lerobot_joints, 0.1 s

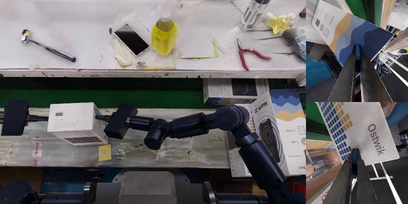R joints 0 115 137 73 143 24 -6, 358 236 319, 22 91 -34, -86 35 38, 0. L joints 46 26 -62 -71 61 -93 138, 347 466 325, 14 -79 -60, 60 -42 69, 0. Camera 74 -10 1261, 36 0 -93, 0 -100 0
{"right_j1.pos": 0.0, "right_j2.pos": 114.7, "right_j3.pos": 137.3, "right_j4.pos": 72.7, "right_j5.pos": 142.9, "right_j6.pos": 24.0, "right_j7.pos": -5.9, "right_grip.pos": 0, "left_j1.pos": 46.0, "left_j2.pos": 26.3, "left_j3.pos": -61.8, "left_j4.pos": -70.5, "left_j5.pos": 61.2, "left_j6.pos": -92.7, "left_j7.pos": 138.0, "left_grip.pos": 0}

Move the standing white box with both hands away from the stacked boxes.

{"right_j1.pos": 0.8, "right_j2.pos": 115.7, "right_j3.pos": 136.9, "right_j4.pos": 71.9, "right_j5.pos": 144.7, "right_j6.pos": 23.3, "right_j7.pos": -5.6, "right_grip.pos": 0, "left_j1.pos": 45.1, "left_j2.pos": 26.2, "left_j3.pos": -61.3, "left_j4.pos": -71.5, "left_j5.pos": 61.9, "left_j6.pos": -92.5, "left_j7.pos": 136.5, "left_grip.pos": 0}
